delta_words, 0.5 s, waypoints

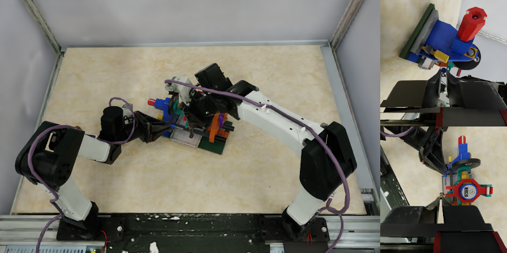R -28 792 453, -64 75 19, 38 9 92, 7. L -111 865 489, 75 34 56, 13 -92 38, 12. Camera 953, -3 87 49, 100 4 0

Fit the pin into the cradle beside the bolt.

R left 11 up 16 away 5 tipaway 2 ccw 2 tipleft 3 close 7 L up 16 away 13 tipaway 5 ccw 1 tipright 1 close 12
